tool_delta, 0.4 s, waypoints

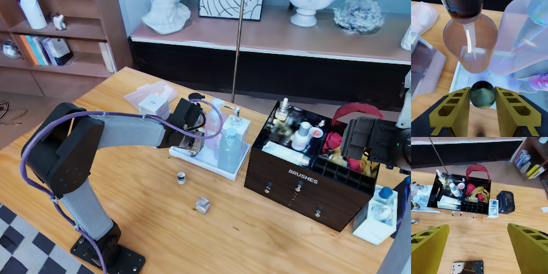R 304 314 272, 32 71 62, 92 -7 -39, 93. L -43 614 576, 20 74 64, 96 -1 -29, 35. Camera 705, 0 72 69, 100 0 0

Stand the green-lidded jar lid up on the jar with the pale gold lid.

R500500500500500500501 L500501502501499500465
